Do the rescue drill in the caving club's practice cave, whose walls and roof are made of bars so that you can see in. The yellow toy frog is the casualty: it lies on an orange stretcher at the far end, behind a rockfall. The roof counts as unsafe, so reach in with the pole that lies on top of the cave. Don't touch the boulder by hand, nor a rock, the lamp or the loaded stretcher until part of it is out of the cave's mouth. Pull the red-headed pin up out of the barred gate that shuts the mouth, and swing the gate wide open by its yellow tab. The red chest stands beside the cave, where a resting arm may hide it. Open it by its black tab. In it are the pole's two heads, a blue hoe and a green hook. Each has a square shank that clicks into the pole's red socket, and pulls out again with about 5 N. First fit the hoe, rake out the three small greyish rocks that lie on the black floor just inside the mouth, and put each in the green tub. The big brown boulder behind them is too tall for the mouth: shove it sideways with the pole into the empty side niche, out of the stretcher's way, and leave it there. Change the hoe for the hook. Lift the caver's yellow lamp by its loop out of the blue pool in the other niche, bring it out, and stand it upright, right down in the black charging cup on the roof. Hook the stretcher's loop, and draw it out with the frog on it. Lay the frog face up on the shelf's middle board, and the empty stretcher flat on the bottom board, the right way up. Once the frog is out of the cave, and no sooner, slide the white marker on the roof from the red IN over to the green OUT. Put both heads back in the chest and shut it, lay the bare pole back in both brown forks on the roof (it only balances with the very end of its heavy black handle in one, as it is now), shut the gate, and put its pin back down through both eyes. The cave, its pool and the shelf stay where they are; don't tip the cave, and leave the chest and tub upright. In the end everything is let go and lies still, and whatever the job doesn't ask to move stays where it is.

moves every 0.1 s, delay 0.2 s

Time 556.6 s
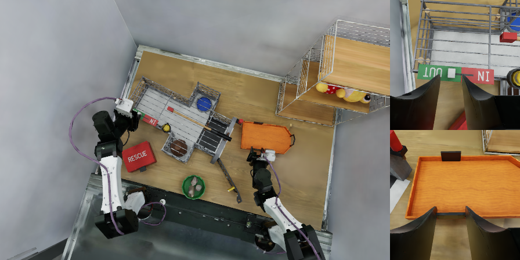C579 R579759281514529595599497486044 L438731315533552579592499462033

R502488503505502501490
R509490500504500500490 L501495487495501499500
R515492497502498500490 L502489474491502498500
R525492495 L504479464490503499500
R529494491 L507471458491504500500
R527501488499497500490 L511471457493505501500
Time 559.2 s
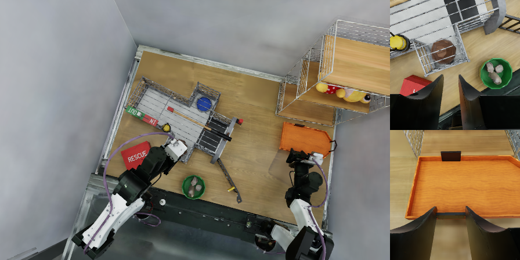C579 R626757278523528593597500476044 L483721267550573547568500427022

R499493507503499499490 L538509486500504501500
R499492506503499498490 L528507491
R499492506503499498490 L529505491501502500495
R499493506503499499490 L532502490502503499495
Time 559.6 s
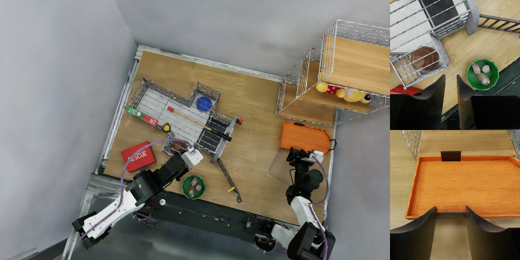C579 R627758279523530593597500476044 L495724260554575540560500420016

R499493506503499499490 L538501486502505499500
R499493506503499498490 L533498489502504499500
R499492506503499498490 L534495490502504498500
R499493506503499499490 L535494490503504497500
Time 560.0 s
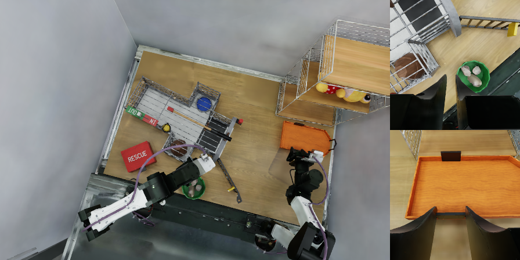C579 R627758279523530593597500476044 L504727254555577534552500415012

R499492506504499498490 L541496485503506498500
R499493506503499498490 L534497487502505498500
R499493506503499498490 L534499489502504498494
R499493506503499499490 L536499491502504497494
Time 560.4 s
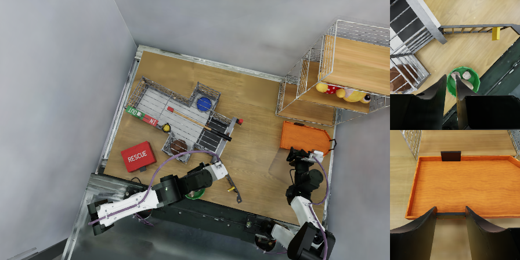C579 R627758279523529593597500476044 L515728249557577528544500410012

R499493506503499499490 L540499488502505496500
R499493506503499499490 L542509488502505496496
R499493506503499499490 L538515491502504496500
R499493506503499499490 L529512496502502496500
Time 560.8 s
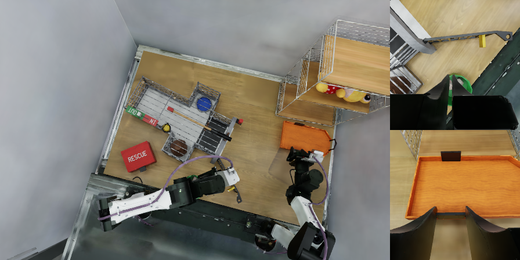C579 R627758279523529593597500476044 L525730245559578524538500407001

R499493506503499499490 L520516499502500498500
R499495504503499499490 L512520500
R499497502 L507524500501499501500
R499498501 L504524500
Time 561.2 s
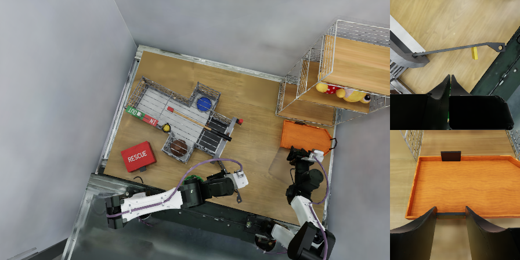C579 R627757280522528593597500477044 L532734243561576522534499406000

L503521501
L503518501501499501500
L502516501
L502517502501499502500
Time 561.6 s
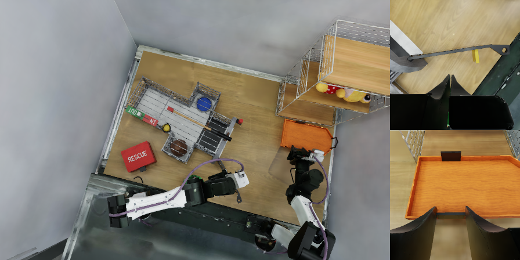C579 R627756281523526594597499477044 L534739243560577522534500406000

L501517502
L500518502
L499517501
R499502499 L498514501
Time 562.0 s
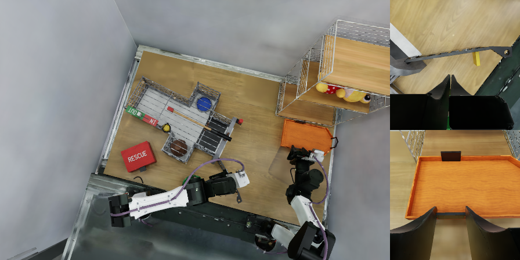C579 R627756281523526594597499477044 L535742244560577522534500406000

R499503499 L499510501
R499503499 L499508501
R499503499 L498508500
R500503498 L498509500
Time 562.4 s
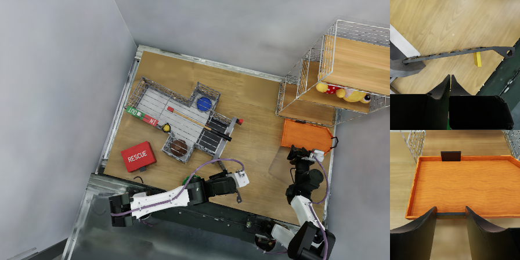C579 R627756281522525594597499477044 L535744244560577521534500406000

R500503498 L498509500
R500503498 L497509501
R500503498 L497509501
R500503498 L497509501
R500503498 L497509500
R500503498 L497509500
R500503498 L497509500
R500503498 L497508501
R500503498 L498505502
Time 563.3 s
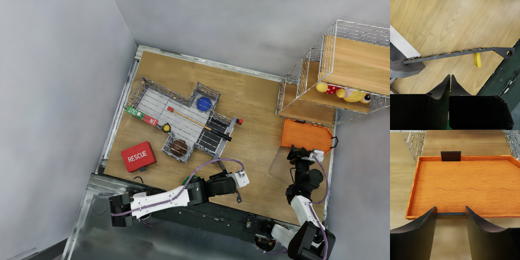C579 R627756281522525594597499477044 L535744244560577521534500406000

R500503498 L500502502
R500503498
R500503498
R500502499
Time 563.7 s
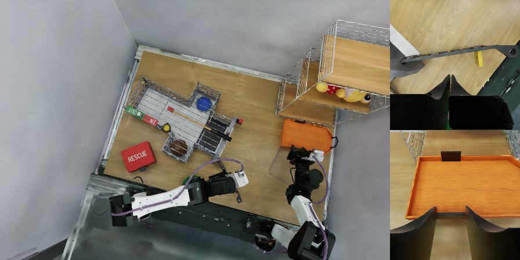C579 R627756281522526594597499477044 L535746243559578521534500406000

R500502499
hold
hold
hold
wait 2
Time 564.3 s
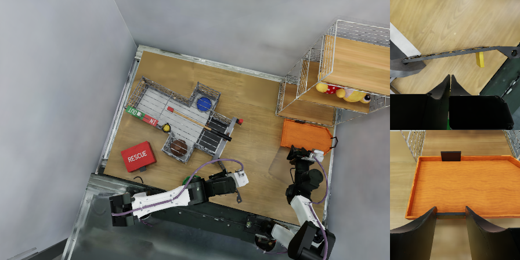C579 R627756281522526594597499477044 L535746244559578523535501406000

hold
R502499506
R506497513501501499490
R509497524501502499490
R512493534
R512487542503501498490
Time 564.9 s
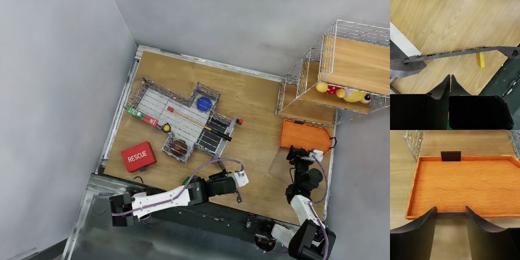C579 R627759281522528593597500477044 L535746244559578523535501406000

R512486543504501499490
R512488541503502499490
R511493539
R510497537500502500490
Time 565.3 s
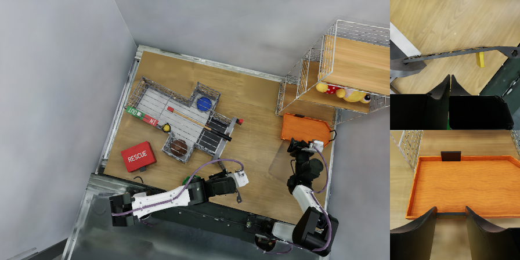C579 R630759292522528593597500477044 L535746244559578523535501406000

R509498537
R510498537499501501490
R510497537
R509498538
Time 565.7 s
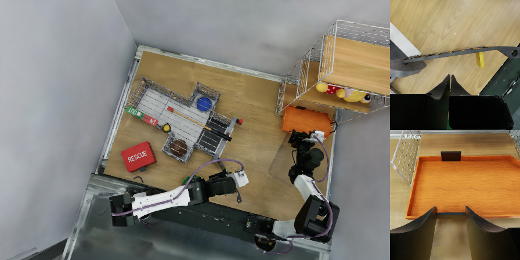C579 R632760302522528594597500477044 L535746244559578523535501406000

R508498537
R508497538
R508496537
R507495527
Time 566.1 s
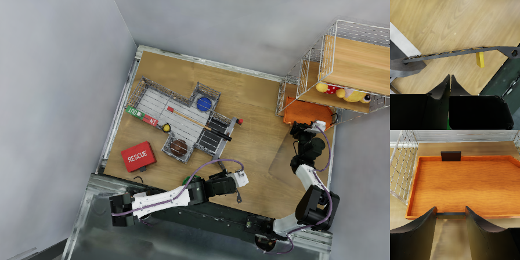C579 R635761313522528594597500477044 L535746244559578523535501406000

R506497522500502499490
R504500519
R504500516
R503500517
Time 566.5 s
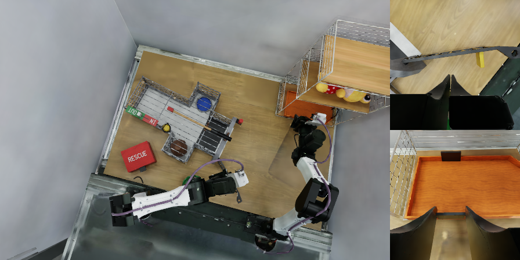C579 R637762321522528594597500477044 L535746244559578523535501406000

R503499515501501499490
R504496514
R503496512503501499490
R503496511503501499490
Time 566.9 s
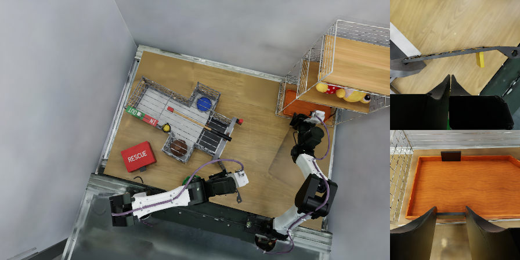C579 R637765324522529593597500477044 L535746244559578523535501406000

R501499509503501499490
R500500508502500499490
R499502507
R497504506
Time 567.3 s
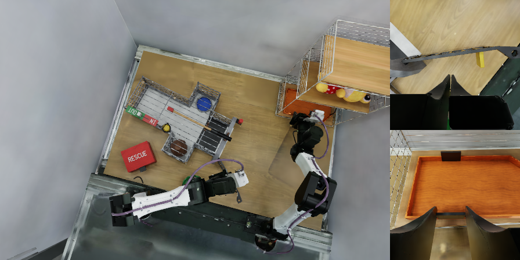C579 R638766325522527594597499477044 L535746244559578523535501406000

R497504505
R497503504
R497502504
R497502503
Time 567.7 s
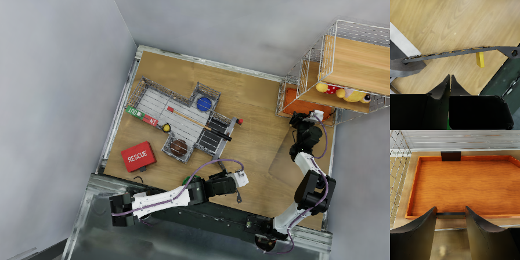C579 R638767326523525594597499477044 L535746244559578523535501406000

R497502503
R497502503
R497502503
R497502503
R497502503
R498502503
R498502502
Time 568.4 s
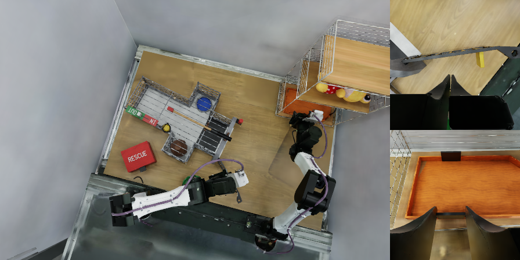C579 R638767326523525594597499477044 L535746244559578523535501406000

hold
hold
hold
R500502500498499501519
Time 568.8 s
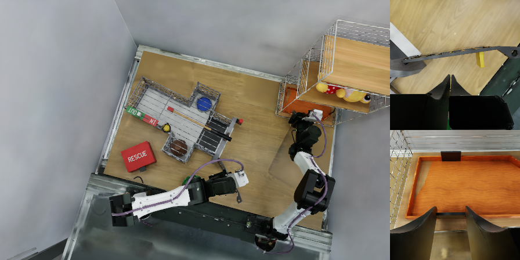C579 R638767327523525594597499477044 L535746244559578523535501406000

R500502500498499501519
R500502500498499501518
R500502499
R500503498
